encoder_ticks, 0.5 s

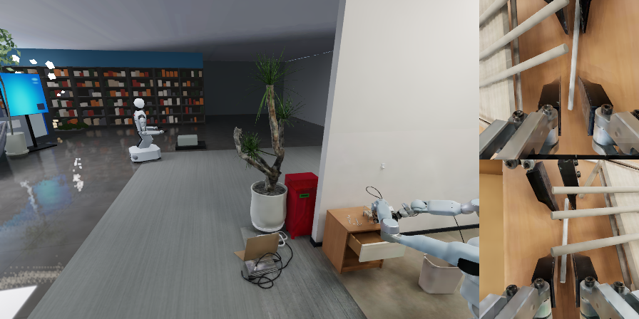R joints 33 64 -87 60 67 -1 -35, 709 7 385, 35 69 -64, 93 -21 30, 13. L joints -23 -60 57 -66 -9 15 52, 723 56 389, 45 -37 -82, -83 18 -53, 16. Camera -629 1500 1481, 93 -20 -32, -22 -98 0
2420,2774,1057,2728,2806,2032,1652,13,1792,1366,2696,1303,1948,2213,2640,16

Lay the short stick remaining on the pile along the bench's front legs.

2423,2772,1057,2732,2808,2025,1653,17,1791,1367,2696,1302,1948,2210,2642,16
